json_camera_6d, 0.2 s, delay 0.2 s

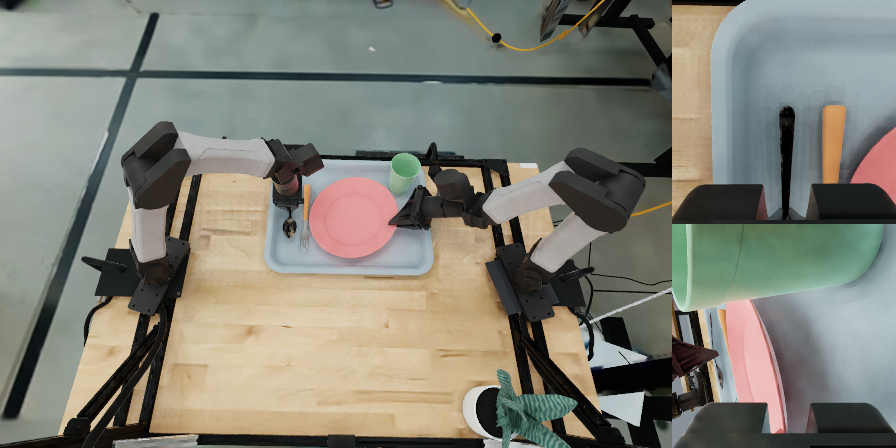R 152 -1 965, -77 2 64, 58 47 67, 3. L -127 -39 996, -3 18 98, 100 0 3, 4. Camera 927, 2 -43 -90
{"right": {"position": [0.152, -0.001, 0.965], "rotation": [0.287, -0.881, 0.376, 0.575, 0.472, 0.668], "gripper": 0.003}, "left": {"position": [-0.127, -0.039, 0.996], "rotation": [-0.003, -0.984, 0.177, 1.000, 0.003, 0.031], "gripper": 0.004}}

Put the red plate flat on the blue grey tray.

{"right": {"position": [0.169, 0.022, 0.983], "rotation": [0.285, -0.866, 0.412, 0.638, 0.492, 0.593], "gripper": 0.000}, "left": {"position": [-0.128, -0.029, 1.009], "rotation": [-0.003, -0.983, 0.184, 0.999, 0.003, 0.032], "gripper": 0.000}}
